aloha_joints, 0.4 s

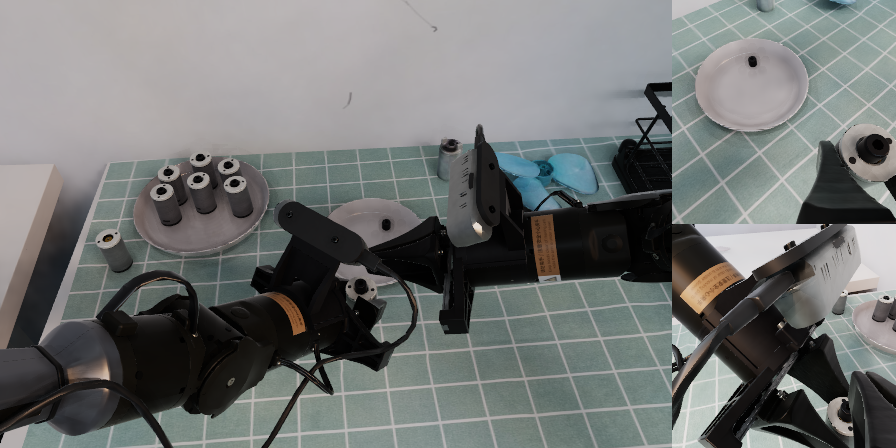R joints 24 106 -57 -80 -54 48, 332 13 172, 19 93 -32, 98 -20 -2, 0. L joints -37 94 -45 1 -8 0, 334 31 107, 60 -50 -62, -64 -77 0, 30. Camera 18 36 566, 67 3 -74, -1 -100 -5
[-0.643, 1.648, -0.787, 0.018, -0.145, -0.005, 0.30, 0.412, 1.856, -0.986, -1.391, -0.951, 0.835, 0.00]

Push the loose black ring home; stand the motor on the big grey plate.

[-0.666, 1.632, -0.792, -0.005, -0.145, 0.013, 0.14, 0.433, 1.877, -1.011, -1.386, -0.946, 0.824, 0.00]
